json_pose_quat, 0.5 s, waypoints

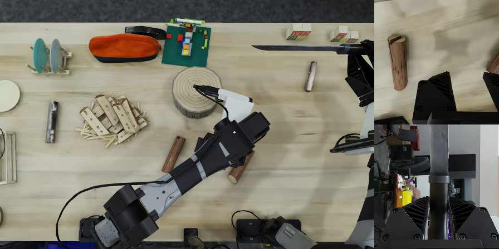R 432 -345 365, 86 50 -1, 1 -1 100, 29. L 233 -78 87, -3 2 -100, -30 -96 -1, 55. Camera 177 10 870, 19 0 -98, 1 -100 0
{"right": {"position": [0.432, -0.345, 0.365], "rotation": [0.347, 0.359, 0.613, 0.613], "gripper": 0.029}, "left": {"position": [0.233, -0.078, 0.087], "rotation": [0.006, -0.989, 0.149, 0.017], "gripper": 0.055}}

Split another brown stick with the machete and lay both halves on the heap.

{"right": {"gripper": 0.000}, "left": {"position": [0.207, -0.160, 0.061], "rotation": [0.003, -0.968, 0.252, 0.008], "gripper": 0.054}}
